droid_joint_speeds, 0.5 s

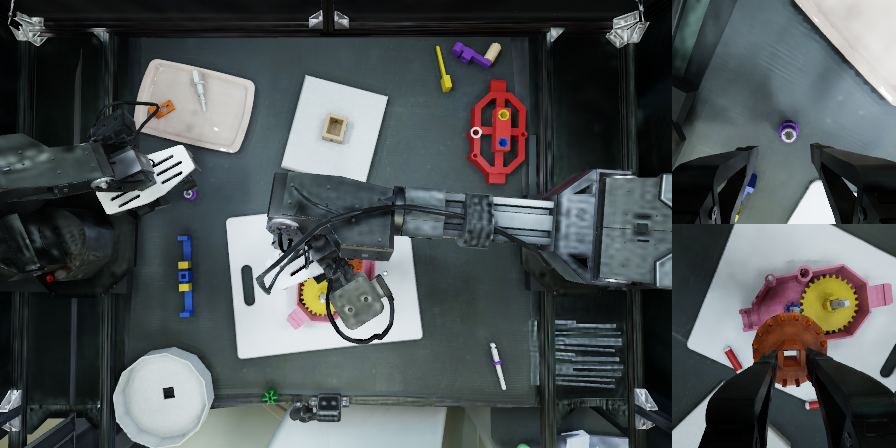R joints -6 29 -28 19 104 -125, -25 -19 175, -34 -25 -91, -54 84 -2, 20. L joints 26 -16 53 1 51 -95, 90 275 59, 0 0 -100, 49 -87 0, 45. Camera 15 -8 701, 3 -1 -100, 0 -100 1

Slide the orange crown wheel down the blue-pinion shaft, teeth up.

[0.00, 0.02, 0.02, 0.00, -0.04, -0.01, 1.00, 0.00, 0.00, 0.00, 0.00, 0.00, 0.00, 0.25]
